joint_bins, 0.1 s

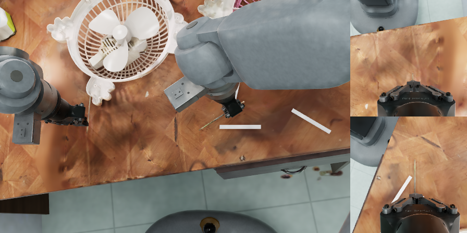R joints -151 -65 79 102 24 -31 -44, 381 -109 45, -1 0 -100, 83 55 0, 1. L joints 139 48 -59 -113 21 -12 40, 347 225 46, 0 0 -100, -2 100 0, 1. Camera 152 -196 868, 25 24 -94, 5 -97 -23

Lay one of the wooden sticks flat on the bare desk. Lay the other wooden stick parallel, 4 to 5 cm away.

122 125 134 125 136 115 133 0 128 128 128 128 128 128 128 0
